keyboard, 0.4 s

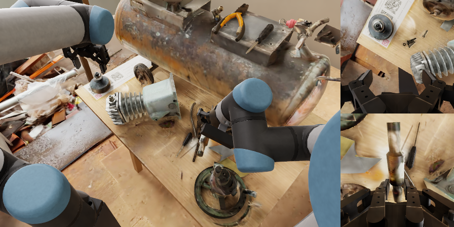R 120 645 447, -19 92 34, -89 -31 35, 25. L -268 539 616, 1 100 -1, 97 -1 -25, 85. Camera 729, -1 79 62, 100 1 0

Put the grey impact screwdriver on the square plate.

R> a32 r71 s43 k1 q3 l1 x13
